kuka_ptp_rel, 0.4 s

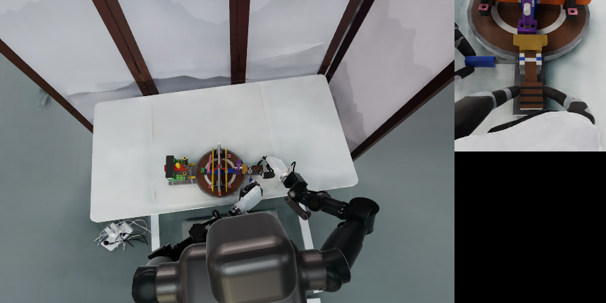R joints 40 -32 13 89 -65 -24 -24, 410 -132 43, 4 73 -68, 100 -3 2, 23, tips -30 132 183, -35 171 192, -34 130 137, -57 133 135, -75 133 133. L joints -14 -11 -29 -75 -134 -6 4, 337 -93 37, 70 1 -72, 1 -100 0, 13, tips 46 133 179, 52 163 188, 48 129 136, 70 130 131, 89 132 128. Camera 40 19 1244, 36 -2 -93, -8 -100 -2

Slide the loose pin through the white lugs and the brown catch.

R: GRIP(0.0)
L: PTP_REL {A1 -1.73, A2 -0.06, A3 0.19, A4 1.17, A5 -1.57, A6 0.12, A7 0.31}
L: GRIP(0.0)
